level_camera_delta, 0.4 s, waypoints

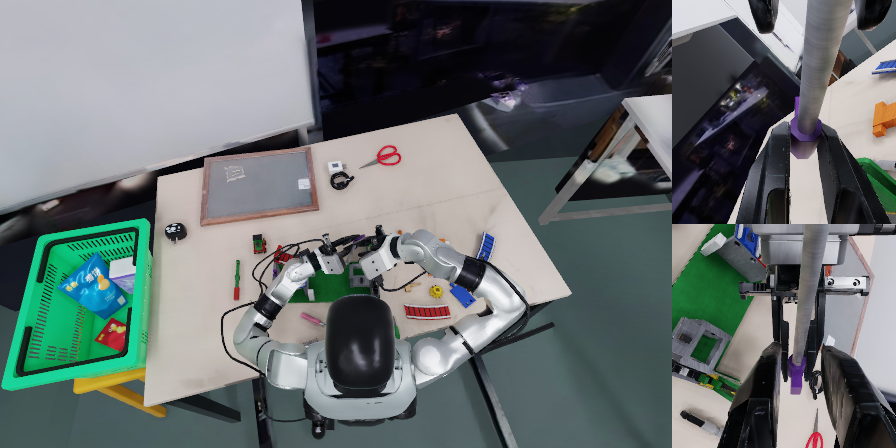R 38 832 424, -68 66 31, -39 -69 60, 24. L 32 879 472, 89 -7 46, 37 69 -62, 14. Camera 1095, -2 86 51, 100 2 0

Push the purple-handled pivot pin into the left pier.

R482521513500502499499 L500500500500500500486
